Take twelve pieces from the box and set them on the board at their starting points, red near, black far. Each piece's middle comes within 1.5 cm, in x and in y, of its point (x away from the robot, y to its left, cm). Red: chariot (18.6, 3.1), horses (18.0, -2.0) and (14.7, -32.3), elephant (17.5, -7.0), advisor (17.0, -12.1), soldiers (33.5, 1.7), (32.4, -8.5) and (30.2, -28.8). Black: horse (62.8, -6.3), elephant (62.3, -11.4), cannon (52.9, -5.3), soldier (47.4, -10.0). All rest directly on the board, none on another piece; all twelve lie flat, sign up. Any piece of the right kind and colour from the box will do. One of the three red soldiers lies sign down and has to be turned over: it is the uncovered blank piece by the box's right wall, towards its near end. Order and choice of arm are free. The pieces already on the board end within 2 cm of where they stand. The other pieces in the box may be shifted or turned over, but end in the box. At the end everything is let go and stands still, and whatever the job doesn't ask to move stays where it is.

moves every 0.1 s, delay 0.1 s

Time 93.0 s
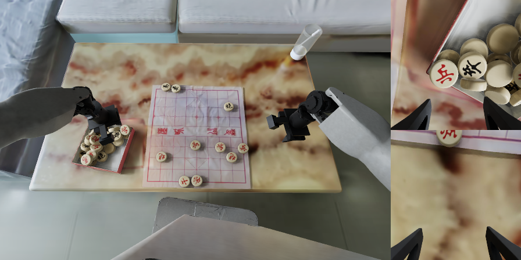C568 R583675316486599494490504599067e645610225 L417682322505600504407506465055e360570246 E508568

L477499477501504500500
L477497475502505499500
L476497469501507499500
L476499475500504501500
L477498477501504500500
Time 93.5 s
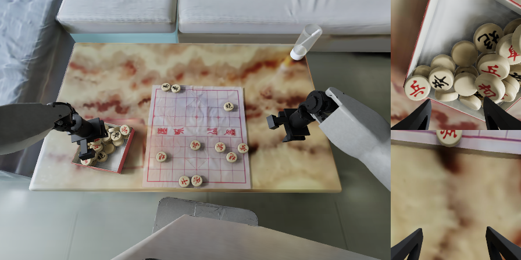C568 R583675316486599494490504599067e645610225 L406682310507600506404508474055e355559236 E508568

L479498476502505499500
L475498470501506499500
L477499477500503501500
L480499480501503500500
L485499483502504499500
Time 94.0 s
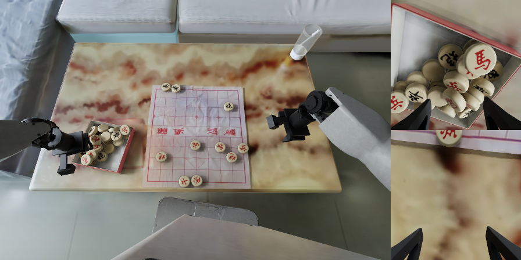C568 R583675316486599494490504599067e645610225 L395681298508599507402509482055e353549229 E508568

L485500480501504500500
L485500486
L490504490500502500500
L495507493501503499500
L495509493501503499500
